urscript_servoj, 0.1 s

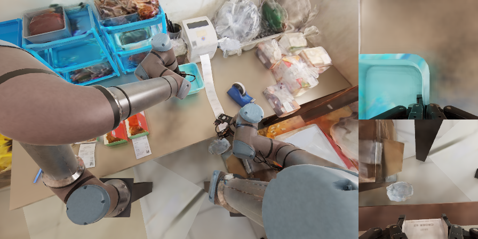R joints 74 -92 154 -151 -90 -33, 296 -252 -12, 0 1 -100, -29 96 1, 56. L joints 55 -63 103 -138 -98 -51, 575 17 61, 6 -20 -98, -27 94 -21, 4. Camera 81 16 777, 37 -1 -93, 0 -100 2
servoj([1.2837, -1.6029, 2.6815, -2.6326, -1.5671, -0.5730]) # right
rq_move(91) # right
servoj([0.9534, -1.1034, 1.7895, -2.4136, -1.7062, -0.8887]) # left
rq_move(244) # left

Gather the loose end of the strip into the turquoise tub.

servoj([1.2903, -1.8447, 2.5716, -2.2844, -1.5670, -0.5666]) # right
rq_move(206) # right
rq_move(255) # left
